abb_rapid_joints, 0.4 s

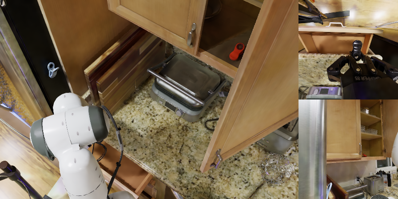R joints 51 20 -9 -146 -34 171 84, 331 323 39, 17 -2 -98, 14 99 0, 33. Camera -134 -256 1480, 47 25 -85, 48 -88 0
MoveAbsJ [51.4,20.4,-8.7,-145.7,-34.2,170.9,84.4], vmax, fine, tool0;
g_MoveTo 32.9;

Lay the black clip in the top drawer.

MoveAbsJ [54.4,27.6,-12.3,-143.1,-37.5,175.7,88.4], vmax, fine, tool0;
g_MoveTo 0.0;
